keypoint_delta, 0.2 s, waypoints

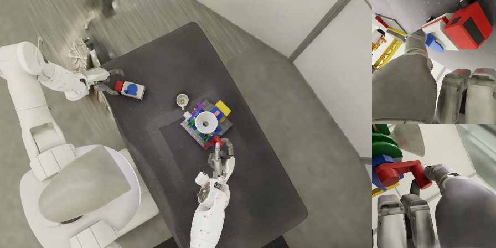R 127 1002 90, -33 -36 87, -52 -70 -49, 16, tips -45 -86 192, -43 -107 192, -23 -77 97, -4 -81 91, 15 -88 82. L -345 1239 398, 54 83 -16, 27 1 96, 85, tips -56 51 200, -56 151 198, -21 75 100, -1 76 94, 18 83 84. Camera 1322, 0 99 16, 100 0 0

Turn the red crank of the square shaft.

R496498496494495497502506504t500500500i500500500 L500500501502502501498498493t500500500i500500500r500500500
